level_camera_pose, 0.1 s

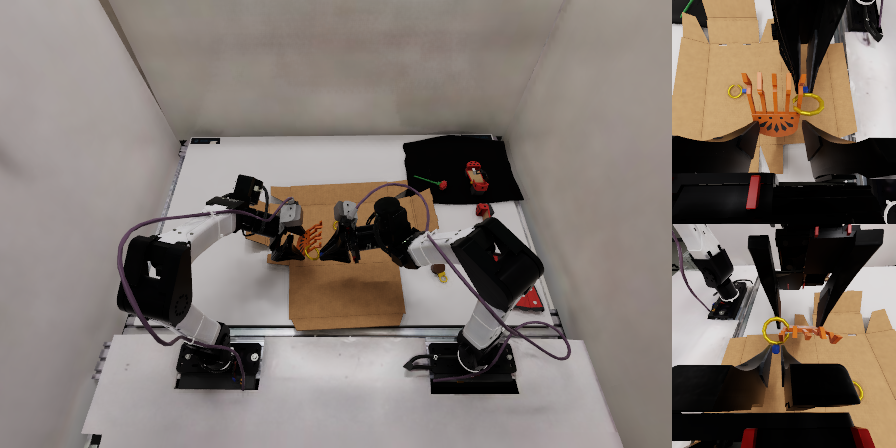R -45 808 437, -98 16 -8, -6 9 99, 10. L -102 822 478, 87 48 0, 0 0 -100, 69. Camera 946, -2 84 54, 100 2 0
R489702359402516492494509599010 L475705370587548500500500400069

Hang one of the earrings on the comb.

R489703359402517493494509599000 L475705370587548500500500400028
